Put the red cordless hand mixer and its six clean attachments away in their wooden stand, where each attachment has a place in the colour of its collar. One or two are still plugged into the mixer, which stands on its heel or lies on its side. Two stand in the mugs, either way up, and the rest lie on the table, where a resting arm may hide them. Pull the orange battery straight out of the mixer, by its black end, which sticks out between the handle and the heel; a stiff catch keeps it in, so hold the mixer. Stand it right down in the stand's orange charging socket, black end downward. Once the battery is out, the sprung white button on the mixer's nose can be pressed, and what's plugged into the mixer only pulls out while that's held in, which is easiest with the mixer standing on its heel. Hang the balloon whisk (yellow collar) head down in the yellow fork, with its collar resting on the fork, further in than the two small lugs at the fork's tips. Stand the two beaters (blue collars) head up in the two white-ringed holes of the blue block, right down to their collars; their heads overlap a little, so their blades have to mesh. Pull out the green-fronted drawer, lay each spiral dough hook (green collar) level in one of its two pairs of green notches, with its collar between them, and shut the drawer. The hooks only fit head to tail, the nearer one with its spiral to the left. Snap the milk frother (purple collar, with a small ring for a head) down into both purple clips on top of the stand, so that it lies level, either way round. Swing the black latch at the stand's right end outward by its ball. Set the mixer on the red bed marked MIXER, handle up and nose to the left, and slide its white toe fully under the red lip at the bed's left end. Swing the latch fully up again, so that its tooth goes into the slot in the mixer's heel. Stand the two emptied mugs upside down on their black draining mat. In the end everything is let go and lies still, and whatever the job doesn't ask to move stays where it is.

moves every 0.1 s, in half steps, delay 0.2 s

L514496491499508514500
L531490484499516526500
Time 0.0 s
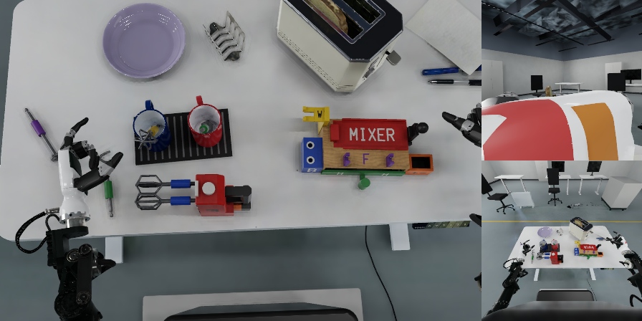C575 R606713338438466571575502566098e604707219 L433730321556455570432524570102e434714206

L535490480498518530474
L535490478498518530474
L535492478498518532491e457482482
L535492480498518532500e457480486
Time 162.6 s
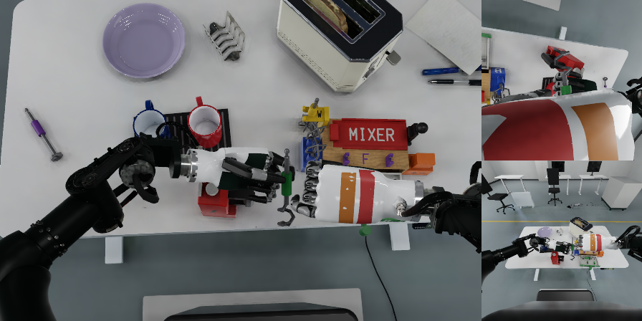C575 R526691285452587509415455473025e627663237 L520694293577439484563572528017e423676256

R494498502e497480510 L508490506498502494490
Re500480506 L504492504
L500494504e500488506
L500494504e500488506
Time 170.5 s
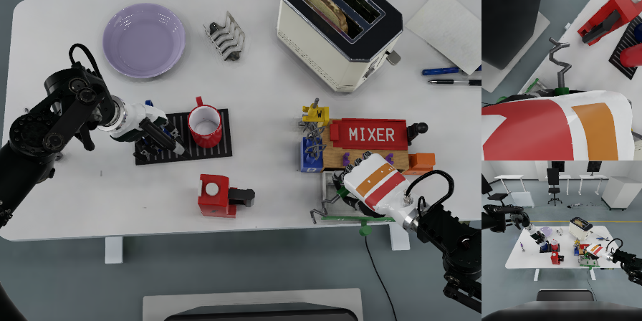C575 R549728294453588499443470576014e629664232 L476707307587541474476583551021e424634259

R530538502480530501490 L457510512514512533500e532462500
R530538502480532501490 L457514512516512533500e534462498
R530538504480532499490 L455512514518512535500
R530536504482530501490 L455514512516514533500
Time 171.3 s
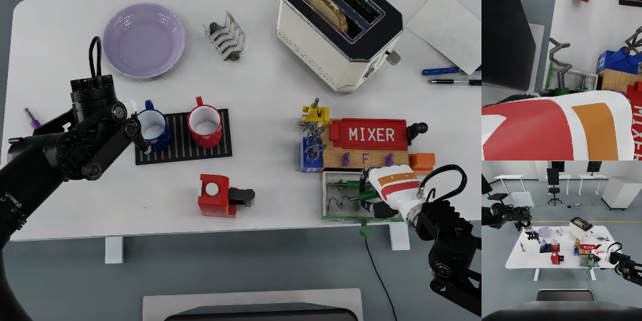C575 R562744295450587497486496599014e627670234 L457715312552582476454551573021e433623259

R535538512484530497490 L455522510514520531500
R525542515492518496490 L455526510515520529500
R505550510e478510531 L453528510513520527500e538502510
R498536498e483502523 L454532508511522527500e543506512
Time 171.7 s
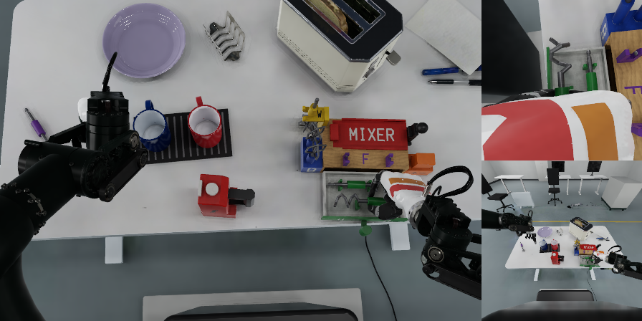C575 R568753295448585496509509599014e624665242 L447719315528594481457530585021e439621259

R500508500 L449528513513526529500
L451534510511526527500
L452538506509526524500
L452540508509526522500
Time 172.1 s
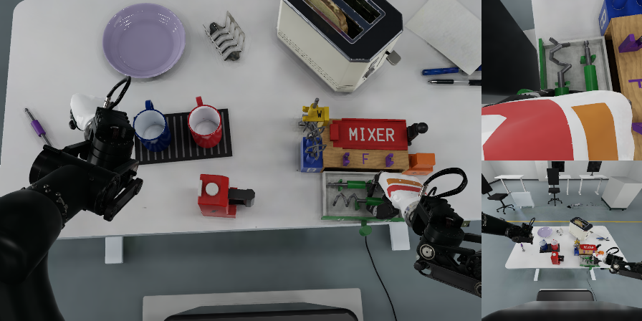C575 R569758296448586497510510599014e622665246 L435727318503599488470512595021e445625262

Re491486516 L450540507509526522500e525542519
Re491484518 L450542505507528524500e525548519
R498498504 L450542507505530524500
L447544509505530520500
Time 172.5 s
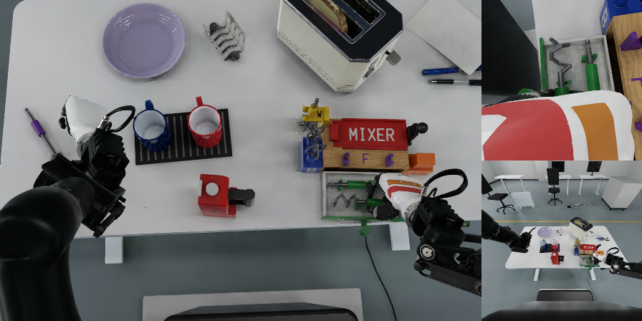C575 R569758296449586497510510599014e621664247 L425734320484599497490502599022e448633266

L447544509503532520500
Re489484515 L445544509501532520500
Re489480519 L447544511501532520500
R500496504 L447546509501532520500
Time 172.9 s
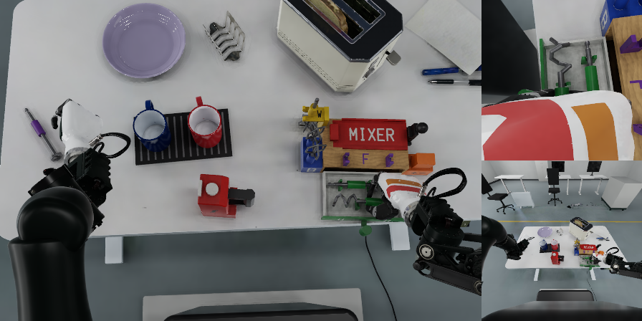C575 R568758295448586496510510599014e621663248 L416742322472596504511499599022e447644268

L449548509499532518500e450564491
L451544510497530516500e441554485
L455534510497522510500
Re487482517 L470528506498518508500
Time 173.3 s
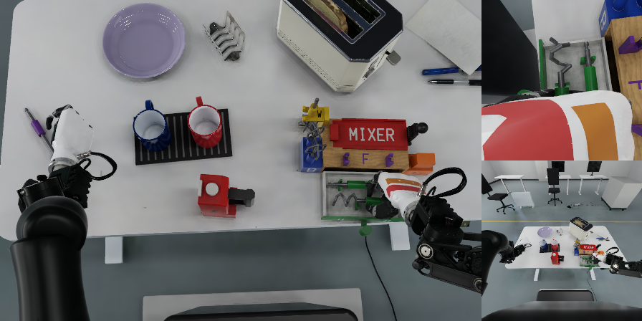C575 R568758296449586496510510599014e619661250 L405751325460591512536503593022e441657268

Re487482519 L482514503500510506500
R500498504 L488512503498510504500e471512488
L486512507498512504500e463514484
R504502498 L482512507500508504500
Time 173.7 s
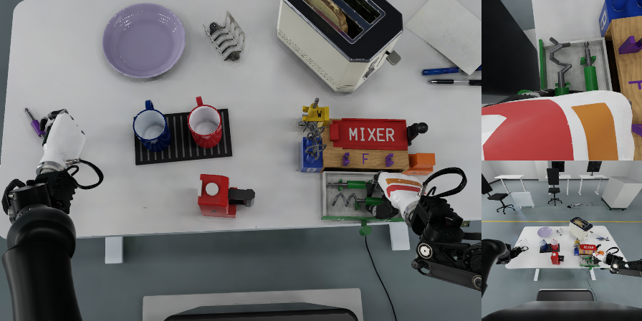C575 R568758296448586497509510599014e618659252 L399757326456589516548508587022e434665265

L490512505500508502500
Re487484515 L492510504500506502500
Re487484515 L488508503500506504500
R500498504 L490508503498508504500e475510487
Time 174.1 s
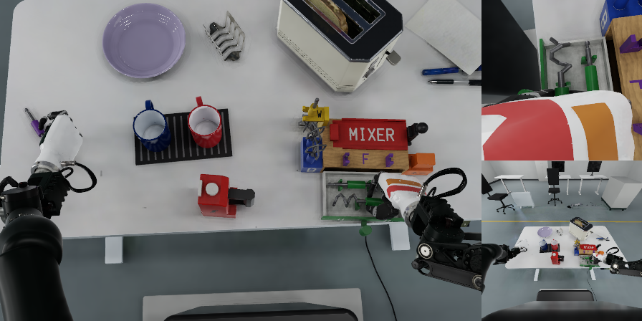C575 R568758295448586496510510599014e618659252 L396759327455588517552510585022e430668263

L490508503498508502500e471510484
L494502506
hold
hold
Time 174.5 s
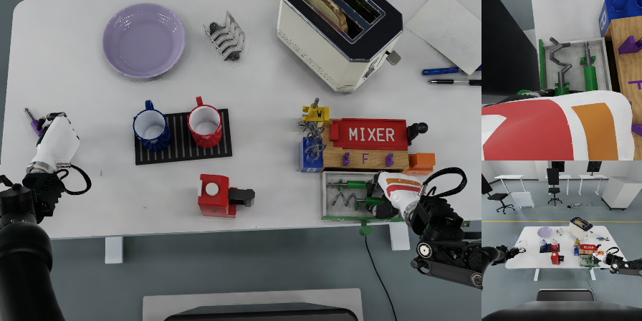C575 R568758295449586496510510599014e617658253 L394761327454587518556512582022e426670260

L502498502
hold
hold
hold
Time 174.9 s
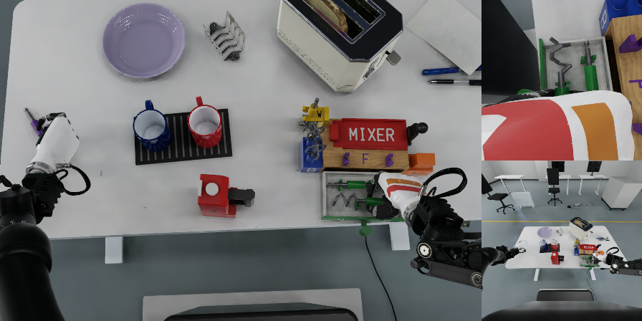C575 R569758295449586496510510599014e616658254 L394761327454587518556512582022e426670260

R500508500
R500516500
R500518498
R500516498
R500510498
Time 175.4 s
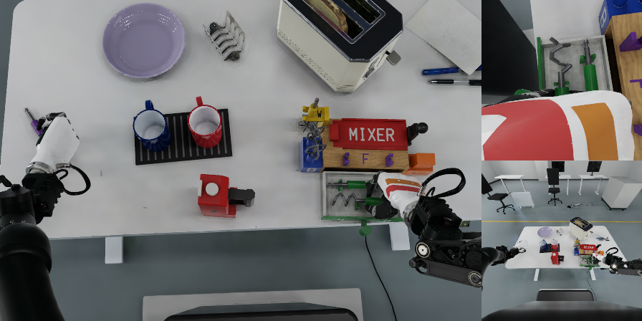C575 R568760296448586497510510599014e616658254 L394761327455587519556512582022e426670260

R500512498
R500514500e489504511
R500514498e487502511
R500506500
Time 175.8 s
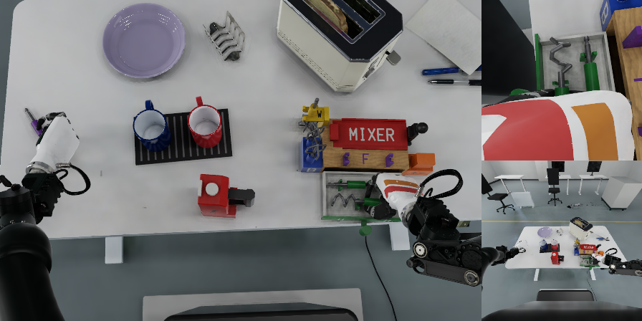C575 R568763296448586497510510599014e615660255 L394761327455587519556512582022e426670260

hold
hold
hold
R500500500500500500517
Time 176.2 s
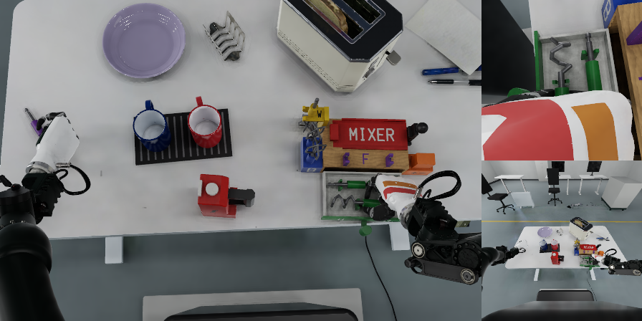C575 R568764296449586496510510599014e614660256 L394761327455587519556512582022e426670260

R500500500500500500517
R500500500500500500510
R500500500500500500505
hold
hold
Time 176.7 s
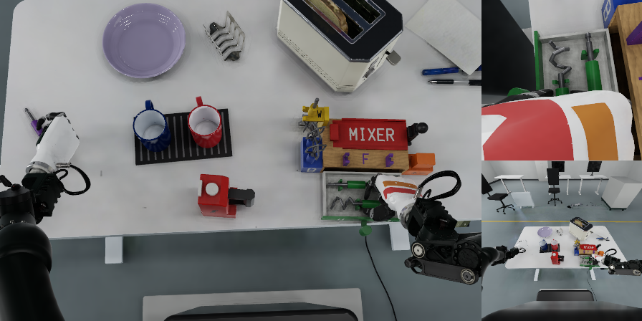C575 R568764296449586496510510599021e614660256 L394761327455587519556512582022e426670260

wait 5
R504484500
R506468500
R518456491502506502500
R525452479504510506500
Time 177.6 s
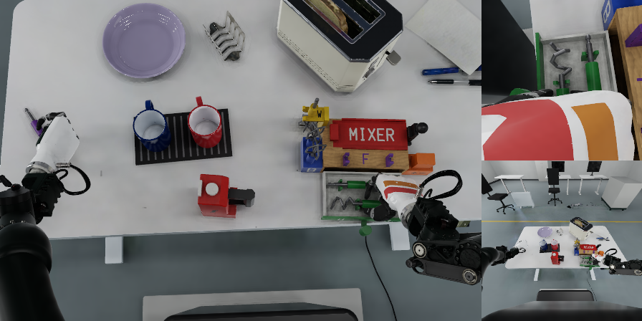C575 R569761296448586496509510599021e616658254 L394761327455587519556512582022e426670260

R524470469507518512500
R518486467511526517500
R512500457511528519500
R506504456511528519500
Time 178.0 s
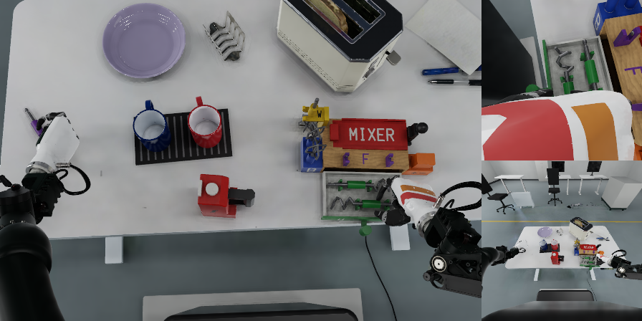C575 R572754292443582507519505598021e621655248 L394761327455587519556512582022e426670260

R502508454509528518485
R509514448507532520485
R503518446507532520493
R495520444507534520500e494594353
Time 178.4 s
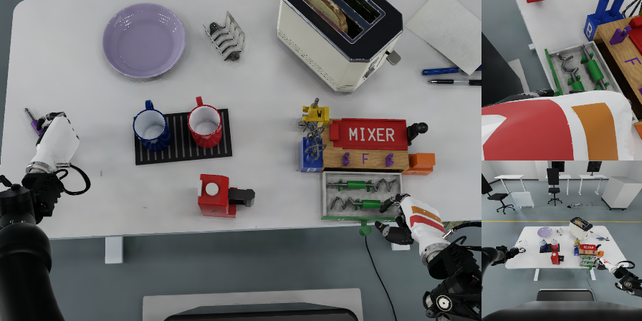C575 R572753285434569529539498592011e628669228 L394761327455587519556512582022e426670260

R487524441505532520500e469590354
R483526443505532522500
R482530457505528518500
R485532471505520514500
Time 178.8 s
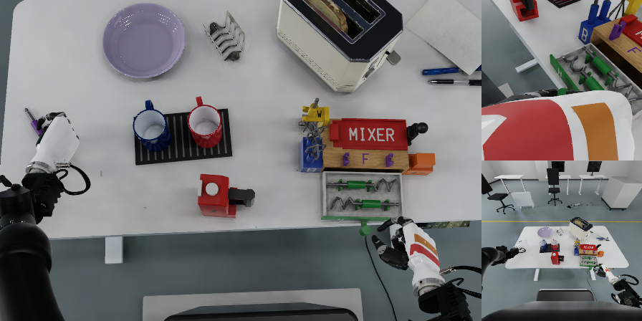C575 R570755276433556549558498581010e624686203 L394761327455587519556512582022e426670260

R489528481505516510500e445538431
R497516488502510504500e459522450
R498514498
R502512508
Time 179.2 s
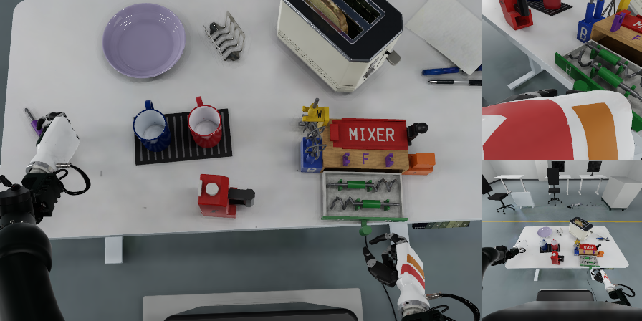C575 R567760272435550558567500575010e616694189 L394761327455587519556512582022e426670260

R501510512
R499510512e469516476
R499510512e462518468
R504514506
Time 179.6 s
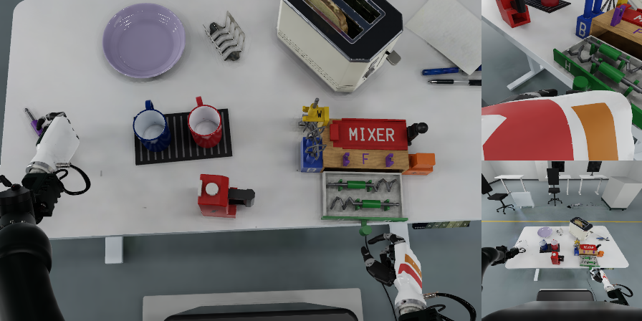C575 R567762275435549558567499575010e612697187 L394761327455587519556512582022e426670260

R502508504
Re483506487
Re485504487
hold
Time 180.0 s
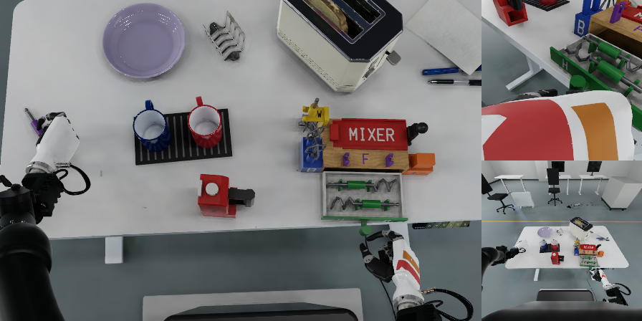C575 R567764276436549558567500574010e607699184 L394761327455587519556512582022e426670260

hold
hold
R499500524
R496500548
R495496566e469534526
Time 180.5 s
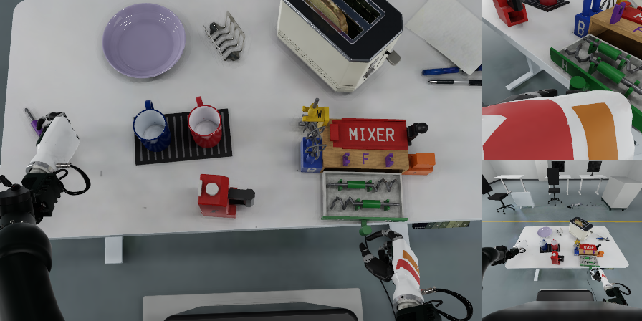C575 R567764276436550558567500574010e605701183 L394761327455587519556512582022e426670260

R497496568e465536528
R499496564
R499496556
R500496546
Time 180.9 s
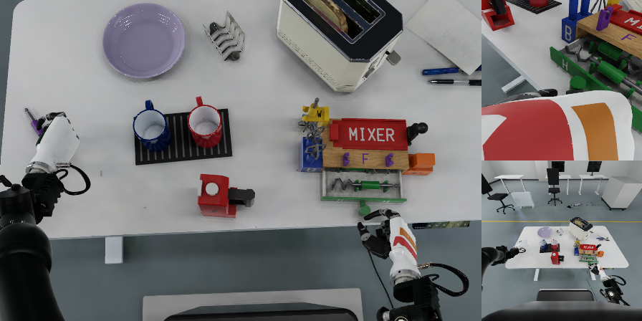C575 R566765288436550558567500574010e602706189 L394761327455587519556512582022e426670260

R499496524
R499496520e484510505
R499498522e482512509
R499498524
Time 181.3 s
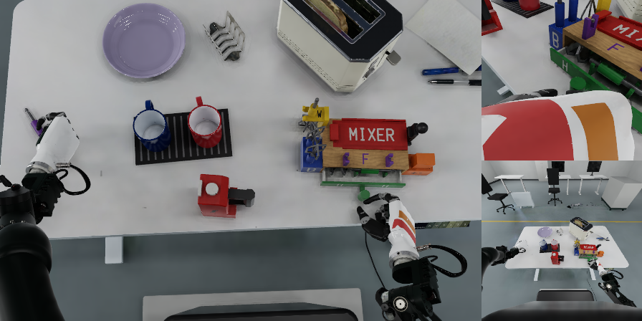C575 R567764295436550558567500574010e600709195 L394761327455587519556512582022e426670260

R499498520
R499498514
R499498514
R499498516
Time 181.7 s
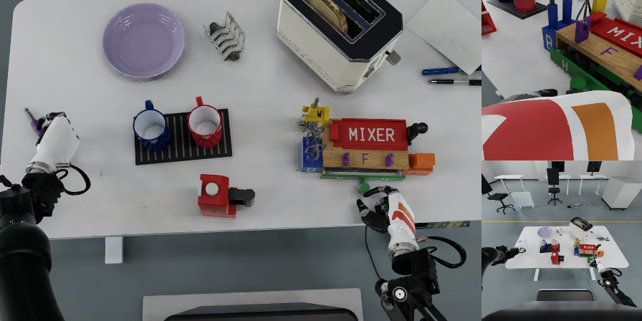C575 R567764299436550558567500574010e598710197 L394761327455587519556512582022e426670260

R499498516
R499498512
R498498506e488506499
R498498504e488504497
